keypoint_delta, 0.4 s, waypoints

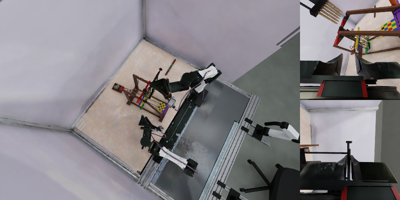R 16 737 299, -98 -1 -21, 1 -100 3, 11. L -30 1034 170, 13 3 99, 50 86 -9, 42. Camera 1298, 1 96 28, 100 -1 0

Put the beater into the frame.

R498505500502496497501518495 L496520509500511498493505502
